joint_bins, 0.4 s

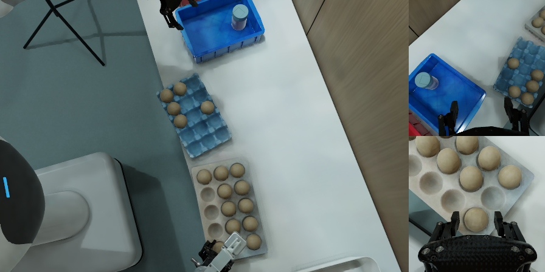R joints 68 62 -89 -93 76 42 2, 497 -253 82, 42 28 -86, 57 -82 0, 49. L joints -59 54 40 -64 -17 42 -70, 582 363 262, 46 -45 -77, -71 -71 0, 71. Camera 470 -191 1230, 7 22 -97, 96 -29 0

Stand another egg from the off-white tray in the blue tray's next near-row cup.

123 124 126 133 126 122 128 179 128 128 128 128 128 128 128 255
